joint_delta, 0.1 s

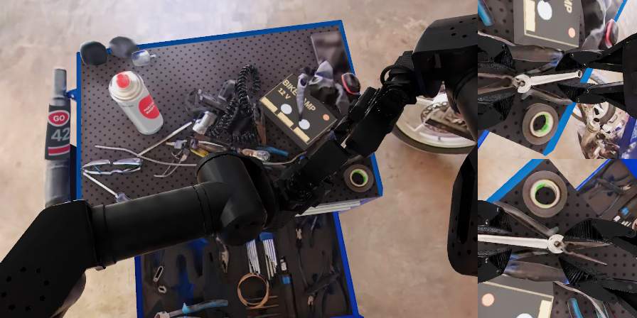R joints 59 -167 8 -55 -59 -59 46, 522 -274 14, -9 15 -98, 68 73 5, 20. L joints 82 171 75 -90 116 31 29, 463 -204 11, 36 -54 -77, -83 -55 0, 30. Camera 308 -14 761, 27 -2 -96, -13 -99 -2

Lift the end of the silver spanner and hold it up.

R500500499500502500498496 L500500500501500500500496
